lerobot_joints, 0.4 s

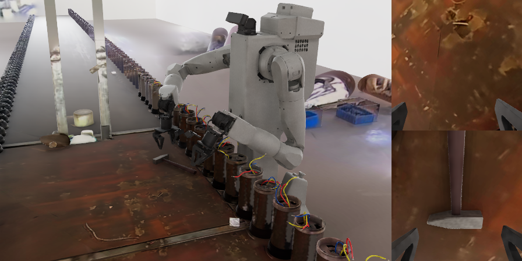R joints -62 -46 85 111 19 -37 80, 466 -105 109, 0 0 -100, 89 46 0, 88. L joints -11 1 6 -133 -86 45 89, 441 249 157, 54 0 -84, -56 -75 -36, 89. Camera 986 1688 864, -33 -88 -34, -94 35 0
{"right_j1.pos": -61.9, "right_j2.pos": -46.2, "right_j3.pos": 85.5, "right_j4.pos": 111.1, "right_j5.pos": 18.9, "right_j6.pos": -37.4, "right_j7.pos": 80.2, "right_grip.pos": 98, "left_j1.pos": -11.4, "left_j2.pos": 0.9, "left_j3.pos": 5.6, "left_j4.pos": -133.3, "left_j5.pos": -85.8, "left_j6.pos": 45.5, "left_j7.pos": 89.2, "left_grip.pos": 99}

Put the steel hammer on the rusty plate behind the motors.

{"right_j1.pos": -62.0, "right_j2.pos": -46.1, "right_j3.pos": 85.7, "right_j4.pos": 110.6, "right_j5.pos": 18.6, "right_j6.pos": -37.4, "right_j7.pos": 80.8, "right_grip.pos": 100, "left_j1.pos": -11.4, "left_j2.pos": 0.9, "left_j3.pos": 5.6, "left_j4.pos": -133.3, "left_j5.pos": -85.8, "left_j6.pos": 45.5, "left_j7.pos": 89.2, "left_grip.pos": 99}
